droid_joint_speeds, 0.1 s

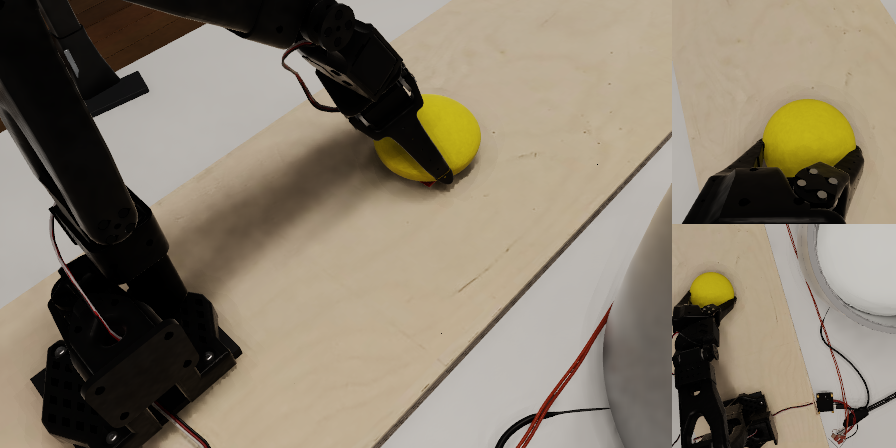R joints 91 4 36 17 -110, 255 -9 19, 55 -1 -84, -34 -92 -21, 66. Camera -3 -244 312, 39 53 -76, 71 -69 -11

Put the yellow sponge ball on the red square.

[-0.13, 0.09, -0.19, 0.10, 0.02, 0.17]
